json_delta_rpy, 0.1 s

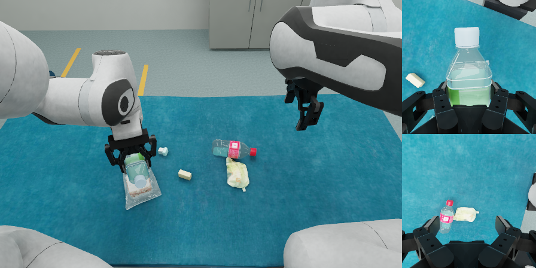R 339 -238 313, 2 0 -100, -100 -4 -2, 85. L 318 184 145, -26 0 -96, -26 96 8, 55. Camera -86 9 772, 63 -2 -77, -5 -100 -1

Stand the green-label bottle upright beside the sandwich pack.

{"left": {"position": {"x": -1.3, "y": 13.8, "z": 0.4}, "rotation": {"roll": -0.8, "pitch": 4.9, "yaw": -0.8}, "grip": 0.19}}
